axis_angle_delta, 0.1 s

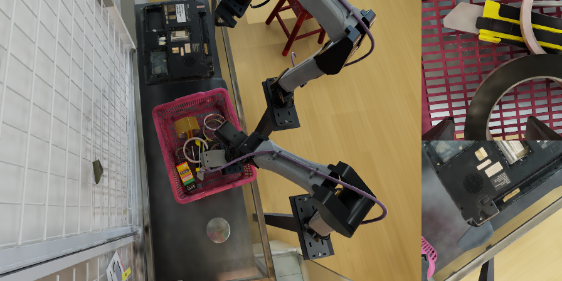R 193 -426 310, 39 -28 -88, -59 -81 -1, 90. L 262 -22 61, 35 0 -94, 4 -100 2, 44. Camera 324 130 928, -4 -27 -96, -99 16 0

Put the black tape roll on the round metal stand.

right position: 0.0 0.0 0.0; rotation: 0.57 0.48 0.67 0.1
left position: -0.2 0.3 -2.4; rotation: 0.70 0.71 0.12 0.8; gripper: 4.4
